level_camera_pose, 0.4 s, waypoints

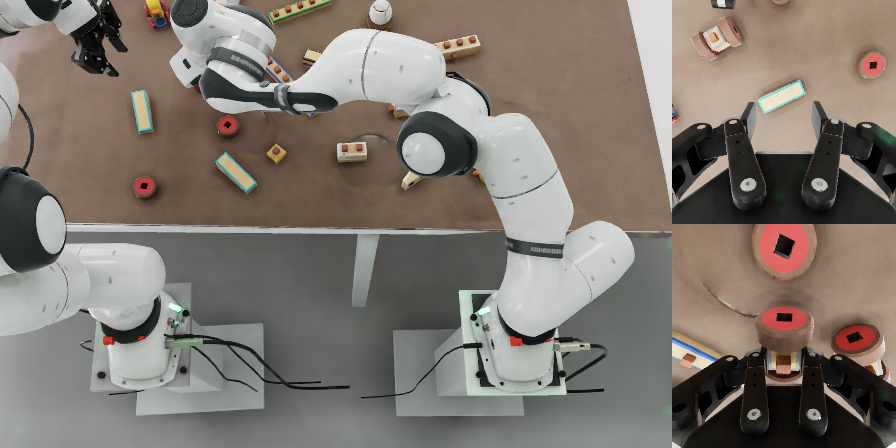R -229 1111 770, 7 98 21, -98 3 21, 32. L -430 934 708, 18 98 -1, -19 2 -98, 55. Camera 1153, 0 93 36, 100 0 0
R443778443507598521402503521032 L393733427518598499481502402055

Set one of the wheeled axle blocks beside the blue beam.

R441779445505596526402500519000 L393733427518598499481502402054
